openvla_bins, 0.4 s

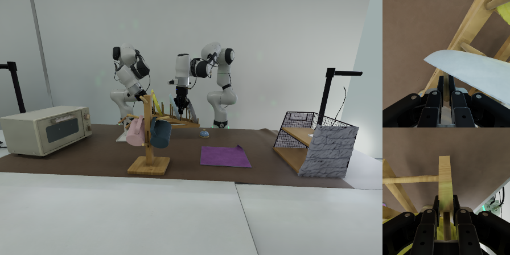R -253 -100 1277, 52 78 36, -18 -31 93, 19. L -65 -97 1209, -6 95 30, -66 -26 71, 9. Camera 425, 2 -96 -28

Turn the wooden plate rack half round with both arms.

104 155 137 128 129 127 1 104 155 137 128 128 128 0
